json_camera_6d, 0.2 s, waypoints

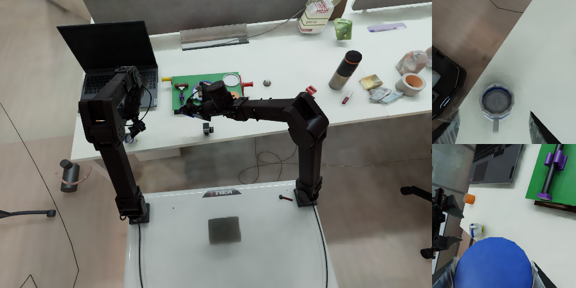R -110 -123 927, -82 2 57, 57 10 82, 70. L -351 -53 941, -36 70 61, -66 -66 36, 68. Camera 886, -2 -46 -89
{"right": {"position": [-0.110, -0.123, 0.927], "rotation": [0.037, -0.995, 0.094, 0.565, 0.099, 0.819], "gripper": 0.070}, "left": {"position": [-0.351, -0.053, 0.941], "rotation": [-0.652, 0.279, -0.705, -0.665, -0.657, 0.355], "gripper": 0.068}}

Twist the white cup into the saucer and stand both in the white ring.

{"right": {"position": [-0.104, -0.128, 0.920], "rotation": [0.081, -0.987, 0.142, 0.528, 0.163, 0.833], "gripper": 0.028}, "left": {"position": [-0.351, -0.053, 0.942], "rotation": [-0.653, 0.280, -0.703, -0.664, -0.658, 0.355], "gripper": 0.068}}
